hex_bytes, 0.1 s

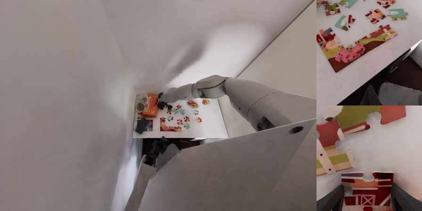R 41 970 455, 1 100 2, -57 2 -82, 52. L 44 847 104, 47 63 62, 79 1 -61, 0. Base. Head -38 65. Camera 983, 0 90 44, 100 0 0

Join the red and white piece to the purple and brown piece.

8077F67FE7F67FB7FB7AB800800800800800800FFF800800800800800
